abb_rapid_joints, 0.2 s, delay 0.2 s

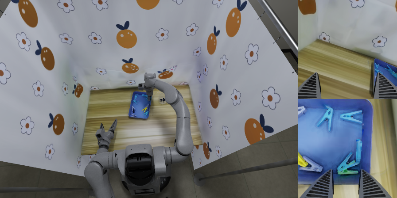R joints 28 -9 -125 -57 54 -45 52, 613 -88 46, 6 2 -100, 98 -18 5, 57. L joints 142 -16 -10 -167 -17 32 -12, 345 253 153, 92 -3 -40, 11 -95 31, 119. Camera -146 -44 1385, 48 -3 -88, -8 -100 -1
T_ROB_R: MoveAbsJ [28.2,-9.3,-125.3,-57.4,53.9,-44.7,52.2], vmax, fine, tool0;
T_ROB_R: g_MoveTo 56.7;
T_ROB_L: MoveAbsJ [141.9,-16.2,-10.0,-166.6,-16.9,31.8,-12.2], vmax, fine, tool0;
T_ROB_L: g_MoveTo 119.0;

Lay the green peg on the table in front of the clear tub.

T_ROB_R: MoveAbsJ [27.1,-8.8,-125.4,-56.3,53.7,-44.2,51.9], vmax, fine, tool0;
T_ROB_R: g_MoveTo 58.0;
